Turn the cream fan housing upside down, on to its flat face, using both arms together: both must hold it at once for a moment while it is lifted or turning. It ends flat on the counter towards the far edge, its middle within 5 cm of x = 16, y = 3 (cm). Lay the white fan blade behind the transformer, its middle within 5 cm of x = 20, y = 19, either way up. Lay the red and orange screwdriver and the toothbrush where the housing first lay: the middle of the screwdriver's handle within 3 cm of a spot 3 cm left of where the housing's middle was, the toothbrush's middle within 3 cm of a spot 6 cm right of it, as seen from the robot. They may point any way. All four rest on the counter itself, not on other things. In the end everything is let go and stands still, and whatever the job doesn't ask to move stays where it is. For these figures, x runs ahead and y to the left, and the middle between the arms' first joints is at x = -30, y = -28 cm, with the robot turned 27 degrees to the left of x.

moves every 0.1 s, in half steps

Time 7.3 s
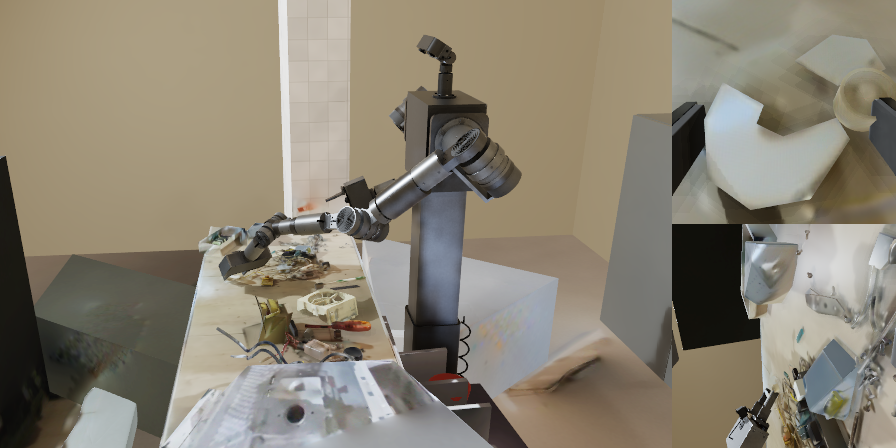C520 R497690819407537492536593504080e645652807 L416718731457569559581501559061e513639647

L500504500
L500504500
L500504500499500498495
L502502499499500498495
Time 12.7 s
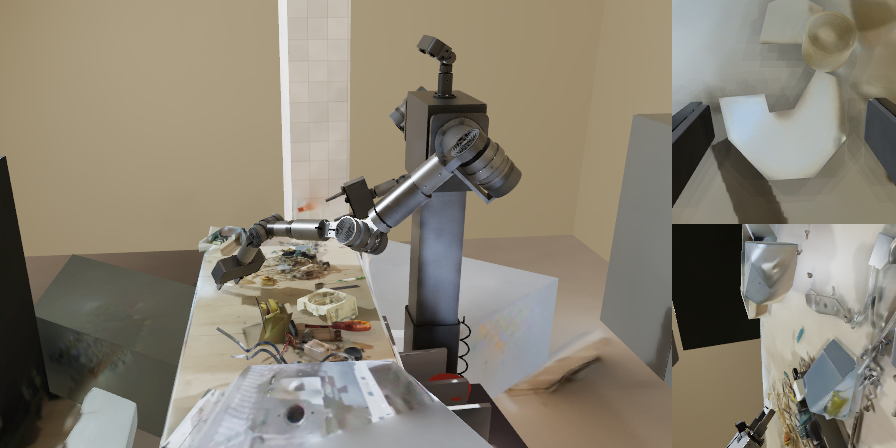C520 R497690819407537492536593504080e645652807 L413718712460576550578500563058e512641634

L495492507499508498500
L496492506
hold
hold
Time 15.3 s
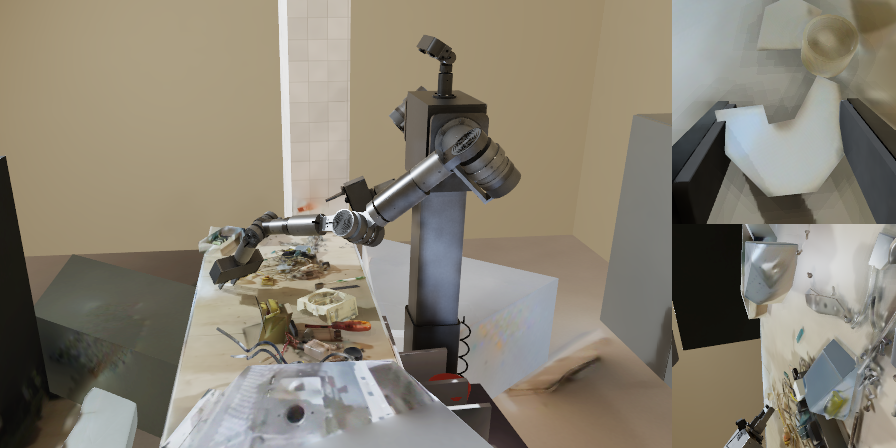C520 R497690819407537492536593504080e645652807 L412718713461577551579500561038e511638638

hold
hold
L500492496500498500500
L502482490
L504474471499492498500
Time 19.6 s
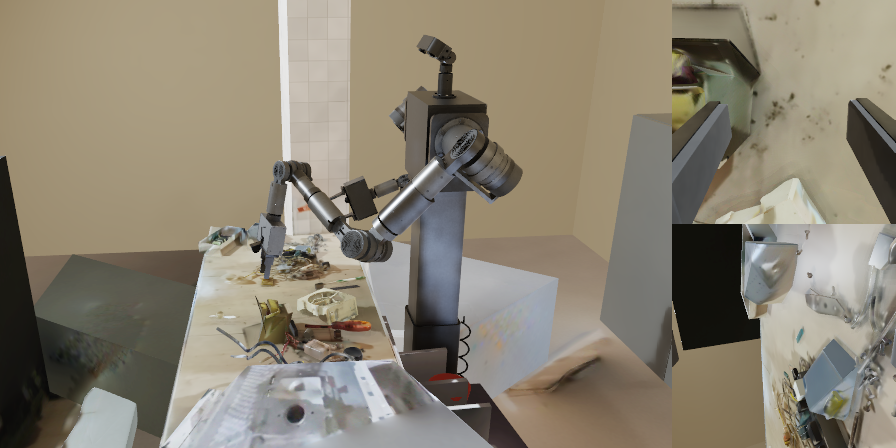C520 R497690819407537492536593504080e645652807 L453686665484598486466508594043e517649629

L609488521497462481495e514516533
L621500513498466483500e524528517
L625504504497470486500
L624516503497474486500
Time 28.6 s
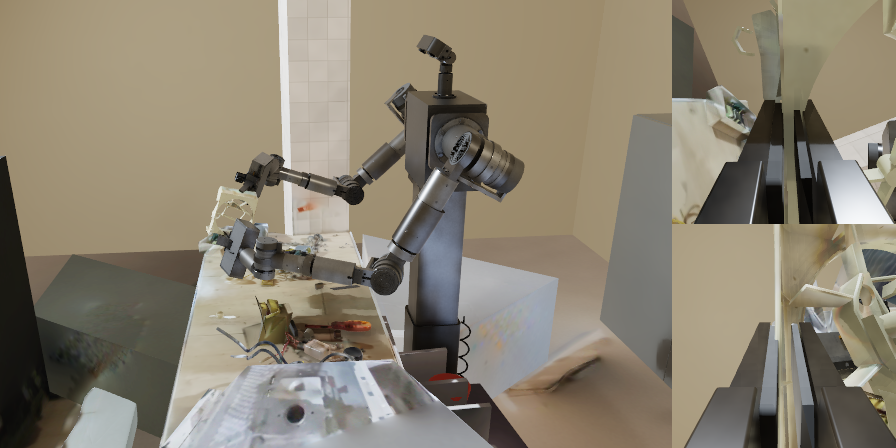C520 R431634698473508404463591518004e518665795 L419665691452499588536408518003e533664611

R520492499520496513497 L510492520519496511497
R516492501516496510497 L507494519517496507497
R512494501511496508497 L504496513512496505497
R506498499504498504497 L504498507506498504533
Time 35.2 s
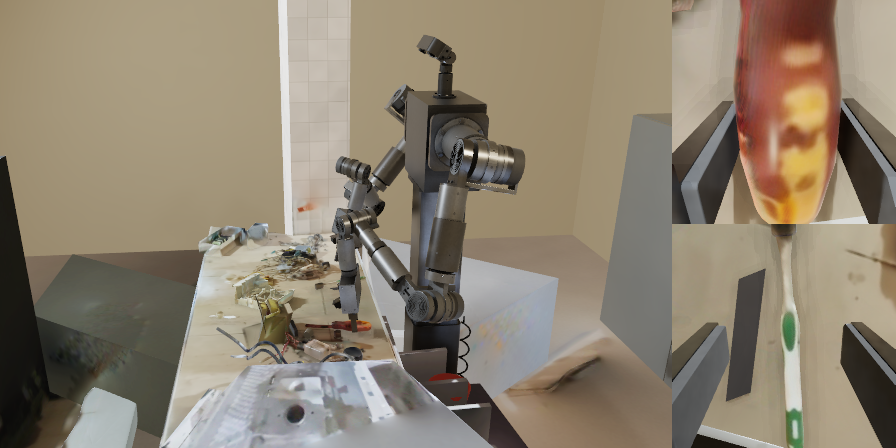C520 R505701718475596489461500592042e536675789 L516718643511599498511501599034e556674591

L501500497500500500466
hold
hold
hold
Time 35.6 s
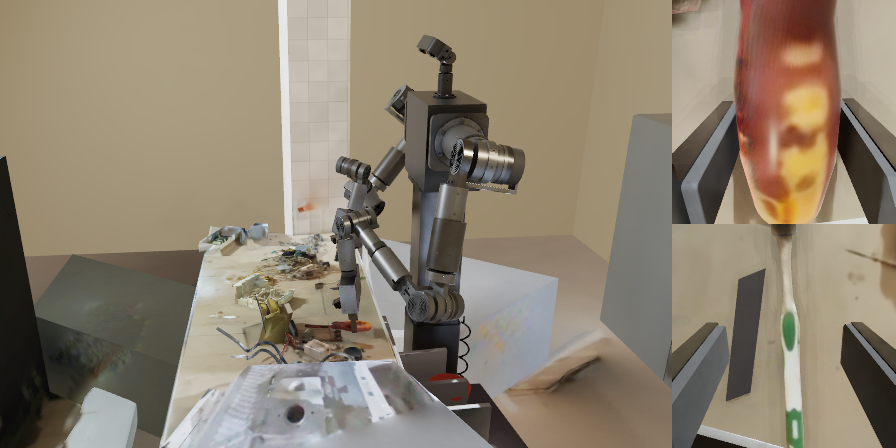C520 R505701718475596489461500592042e536675789 L516718642511599497510501599034e556674591

hold
L502490504
L505480506
L504466521500506500490
L501456533500510500490
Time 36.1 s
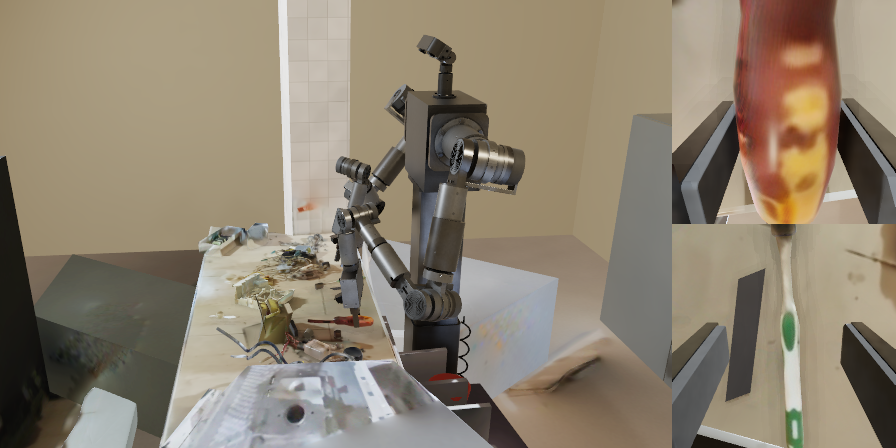C520 R505702718475596489461500592042e536675789 L518715643512599496512502599034e555674593

L478460549501514502490
L461468560501516502490
L440490559501516502490e445484559
L425510555501514502490e450482556
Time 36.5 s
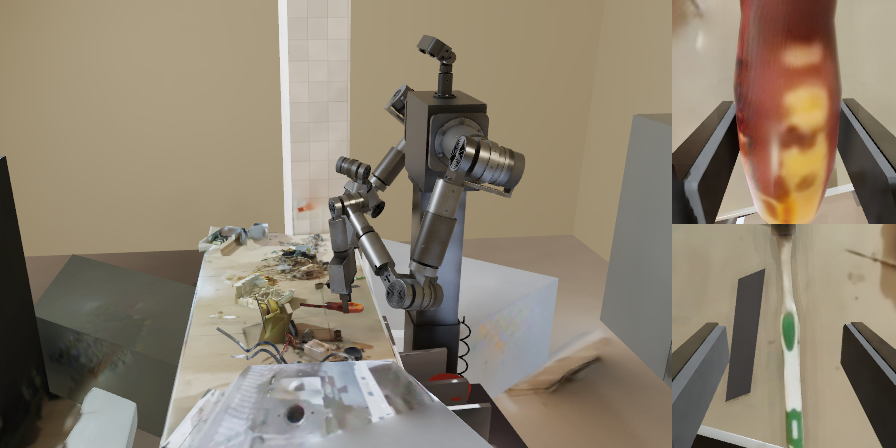C520 R505702718475596489461500592042e536675789 L509710656511599495525502597034e543671604

L433524540500508500490
L444528526
L463528512
L479526504e508510521
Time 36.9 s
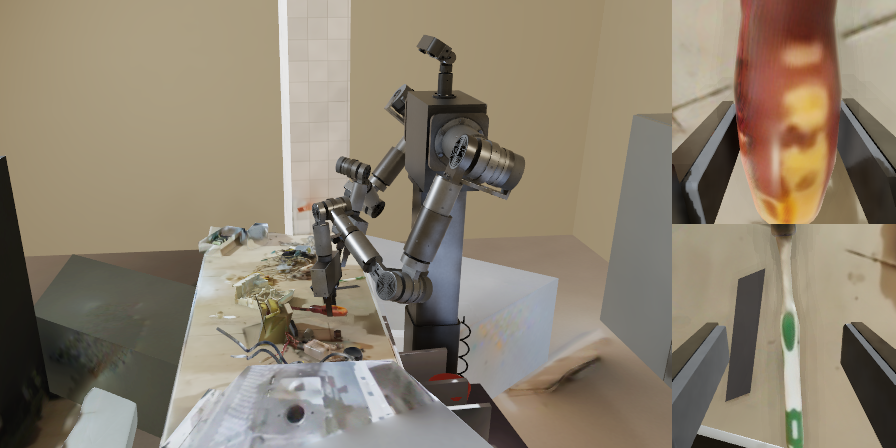C520 R505702718475596489461500592042e536675789 L498716660510599495527502596034e538669609

L489520501e515514521
L498514505
L499506503500502500518
L500502500500502500518
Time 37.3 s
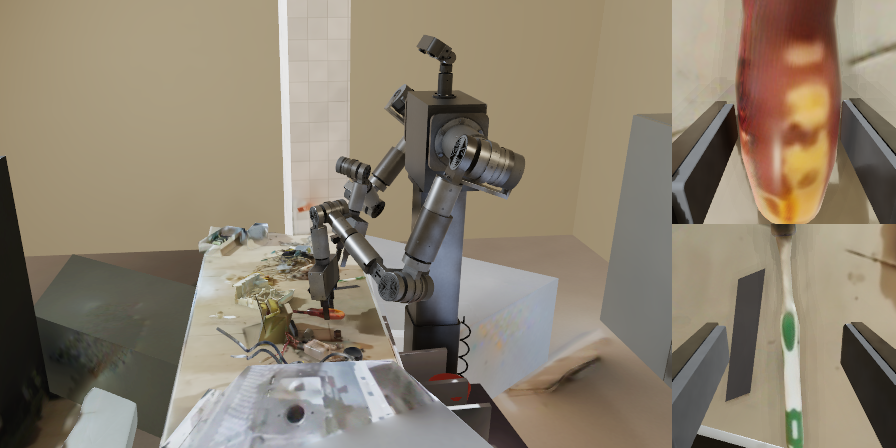C520 R505702718475596489461500592042e536675789 L497718661511599495527502596046e540670611

L499500498500500500512
hold
hold
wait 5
R502512504500498500488 L498490501
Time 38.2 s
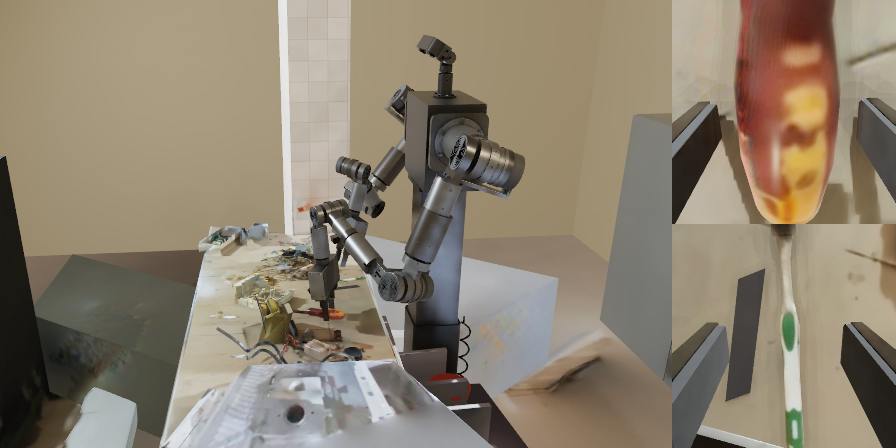C520 R505702718475596489460500592038e537675790 L498718661511599495528502596052e540670611

R504524504500496500488 L496480502
R507546510500494500494 L494462492
R510564511502492499500 L492448484
R507566510 L490438462e487488491
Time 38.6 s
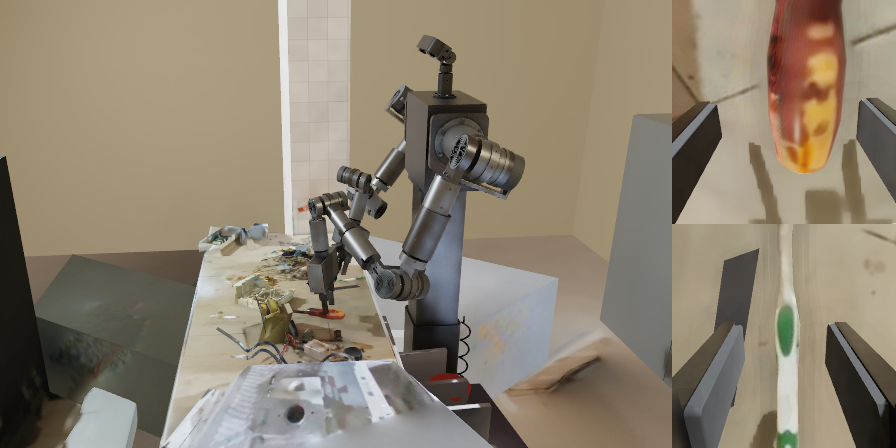C520 R506711719475596488456500590030e539678795 L497709658511599495528502596052e537668610

R502558508 L490432445e485484474
R500538504e502506521 L493438423
R499524503e495502516 L493444401
R498514501 L494448389
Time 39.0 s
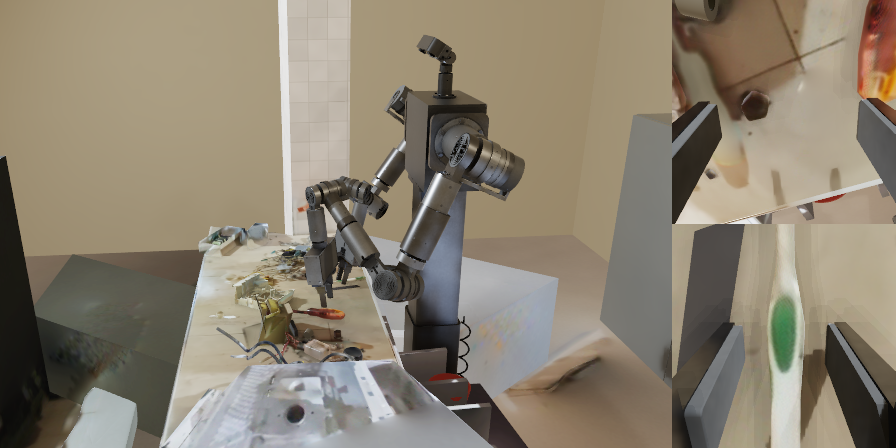C520 R506719720475596488456500590030e540680798 L496697641511599495528501596052e536664601

R500508500 L495450391e499458400
R500504500 L496458402e498452398
L495464409
L496474439
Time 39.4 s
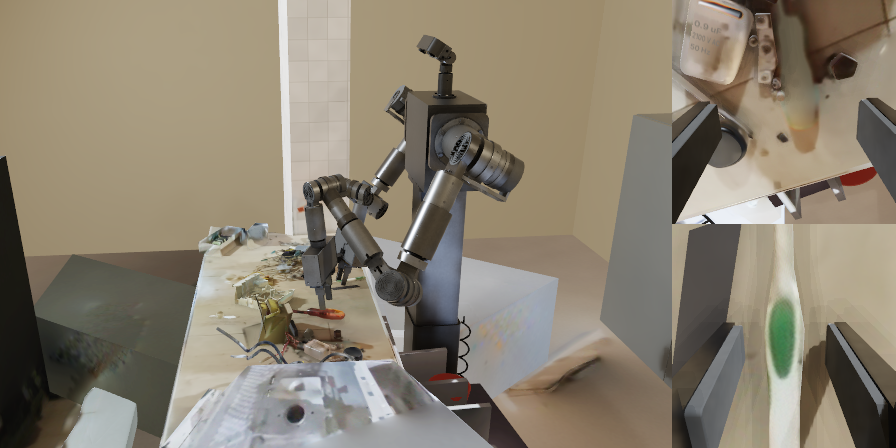C520 R506719720475596488456500590030e540680799 L495689623511599496528501596052e536657584

L498482461e502464445
R500500500500498500471 L500492482e500472460
R500500500500498500471 L499496485
R500500500500500500490
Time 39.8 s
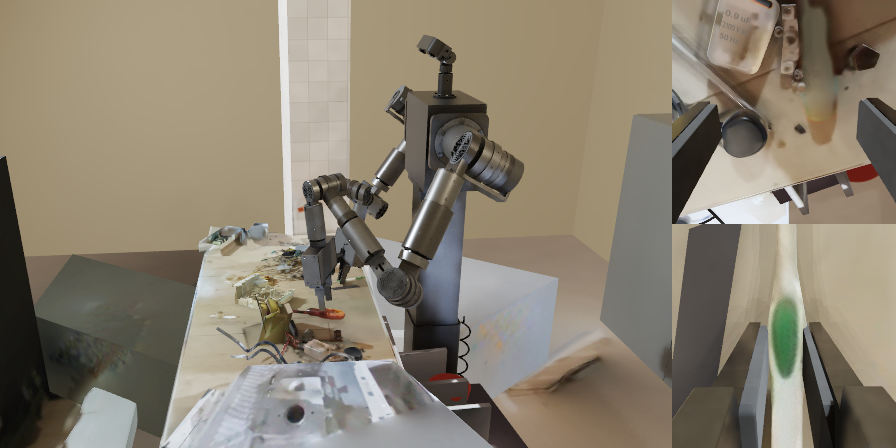C520 R506719720475596488456500590011e540680799 L496687619511599495528502596052e536654578

R500500500500500500490
R500500500498500501490
hold
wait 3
R498492492
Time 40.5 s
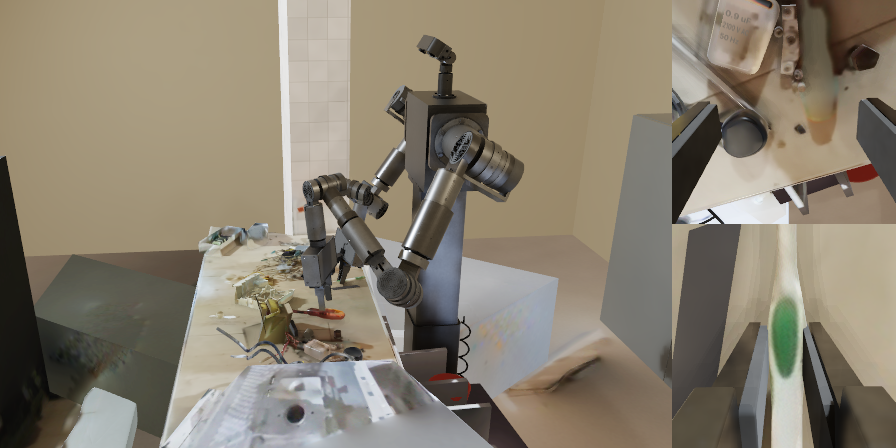C520 R506719719475596488456500590011e540680799 L495687619511599495528502596052e536654578

R495482485499500498490
R484472459492502497490
R475466436487506496490
R468474409483508493490
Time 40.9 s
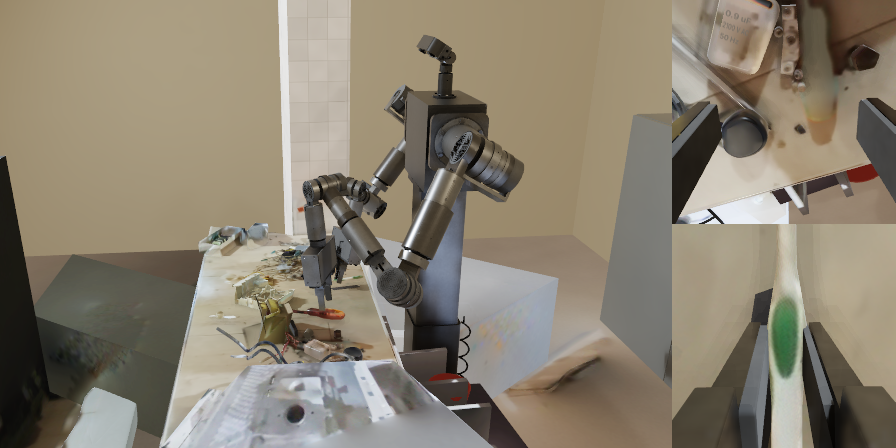C520 R503715710477596483458507591011e538677792 L495687619511599495528502596052e536654578

R459484386480508492490
R461498390483506493490
R465510399487506493490e475464445
R477518427493504495490e475472463
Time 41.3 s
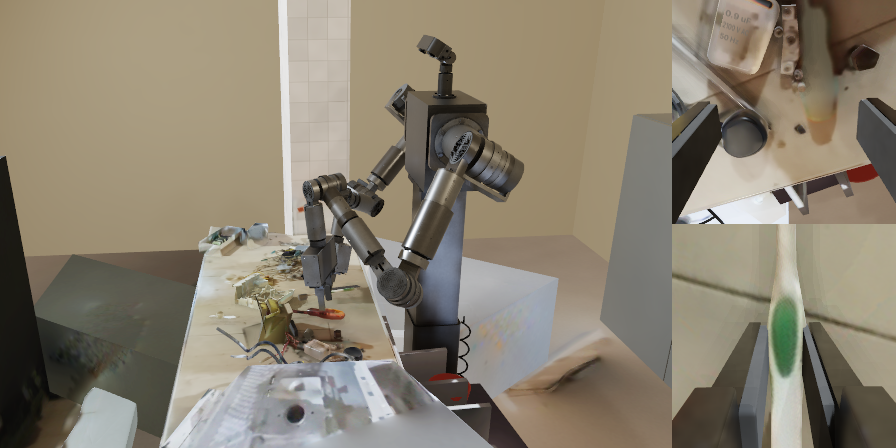C520 R495716689481594473464519591011e535671780 L495687619511599495528502596052e536654578

R481520449496502500490
R492518475
R498512492
R498506496500500500516e487494504
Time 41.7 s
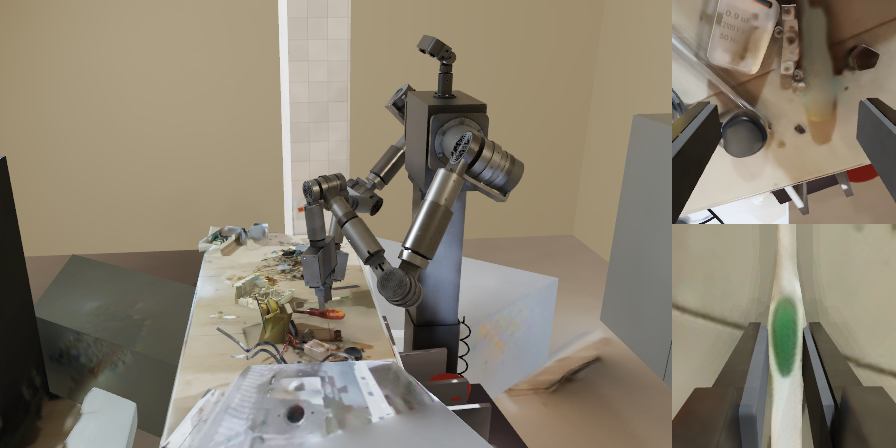C520 R493719683482594471464521591015e534669778 L495687619511599495528502596052e536654578

R499502498500500500516e485494505
R496500502500498500507
R498500501
hold
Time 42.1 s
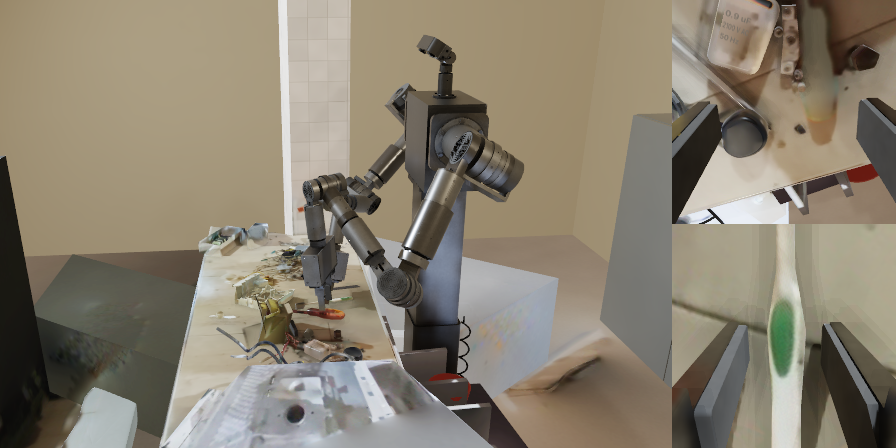C520 R493719683482594471464521591027e532668778 L495687619511599495528502596052e536654578

hold
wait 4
R502490504
R503482505
R502464517501498502518
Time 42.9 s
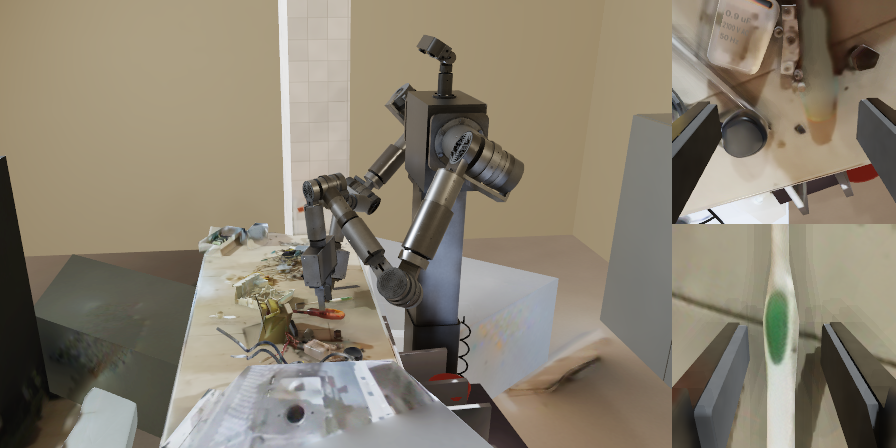C520 R494717685482594472463520591033e531668779 L495687619511599495528502596052e536654578

R500450527504496503518
R491438545506490504521e451484527
R487430560509486504516e439478535
R471436568511484508500
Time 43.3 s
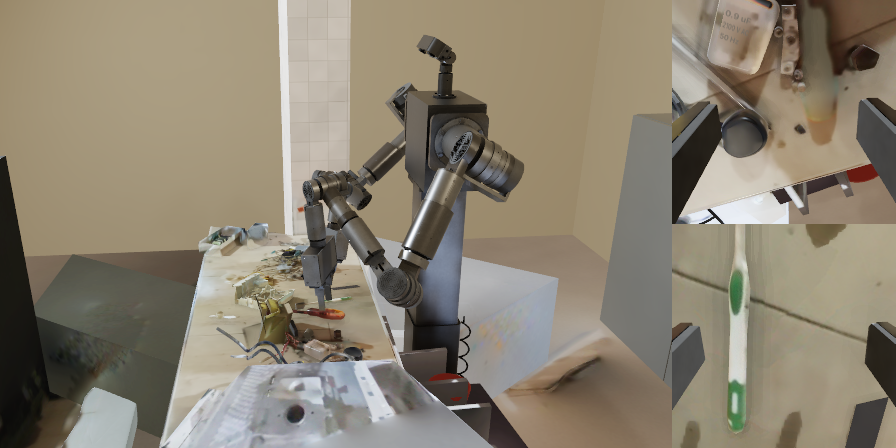C520 R494706693483595475457516589060e524665783 L495687619511599495528502596052e536654578

R473448563511482508500
R479466547507488505500
R484476530504492504500
R492488515
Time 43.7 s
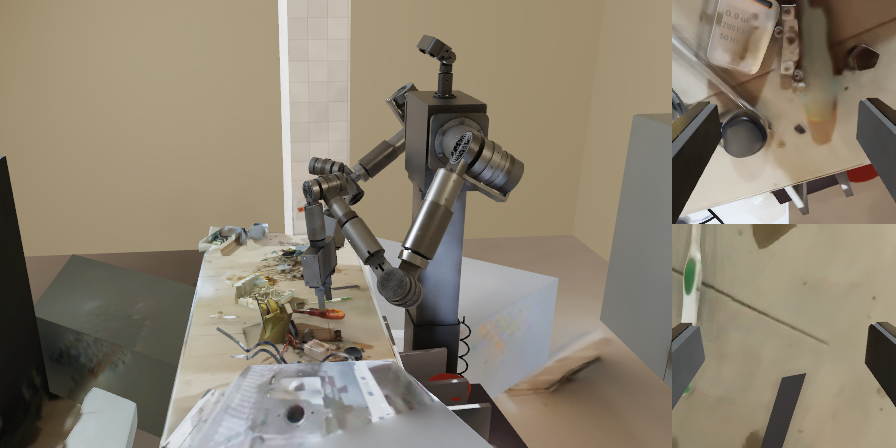C520 R490698703482596479448508585060e517663788 L495687619511599495528502596052e536654578

R496496504
hold
hold
hold
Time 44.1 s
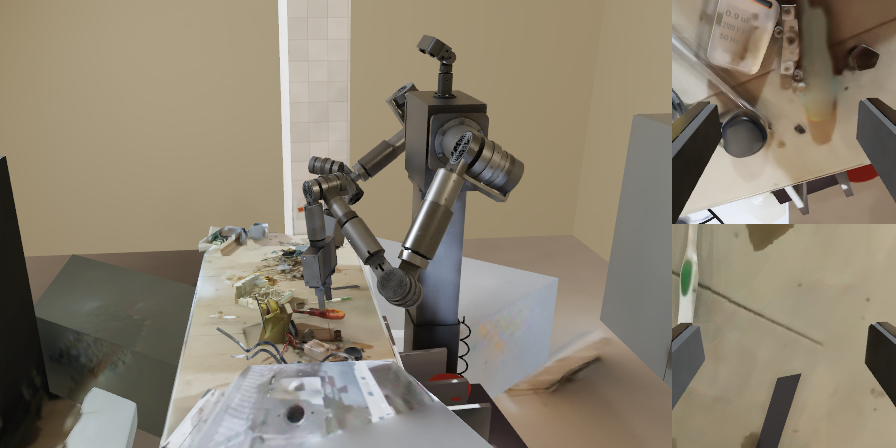C520 R490698704481596480447508585060e517662788 L495687619511599495528502596052e536653578

hold
hold
hold
hold
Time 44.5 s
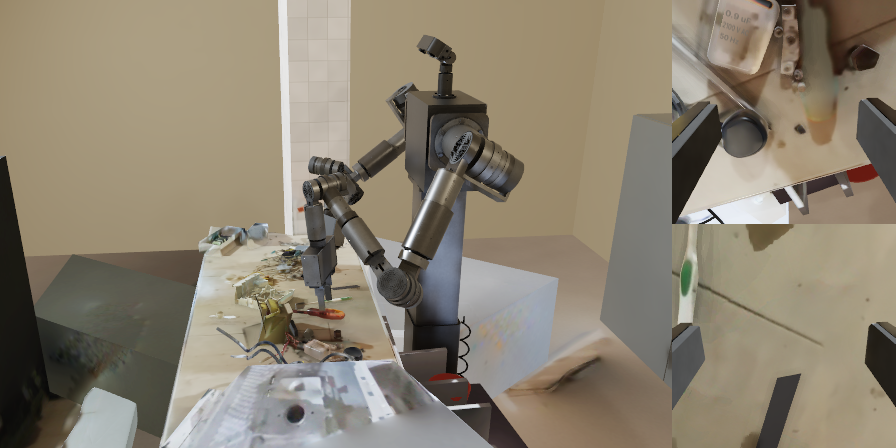C520 R490698704481596480447508585060e517662788 L495687619511599495528502596052e536653578

hold
hold
hold
hold
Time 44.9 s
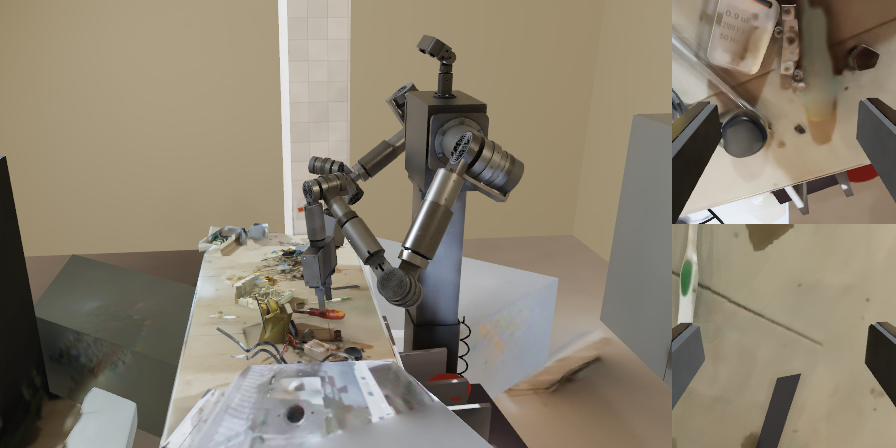C520 R490698704481596480447508585060e517662788 L495687619511599495528502596052e536653578

done
